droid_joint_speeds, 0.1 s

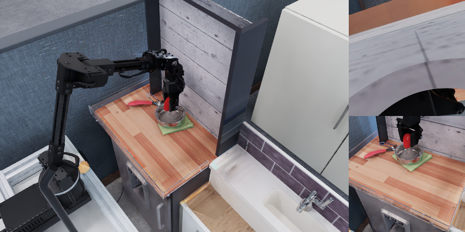R joints 6 25 -1 1 65 22, 374 39 79, -2 1 -100, -28 -96 -1, 35. Camera -15 -468 722, 42 53 -74, 78 -63 0

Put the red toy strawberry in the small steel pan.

[0.00, 0.04, 0.06, 0.00, -0.09, 0.00, 0.59]
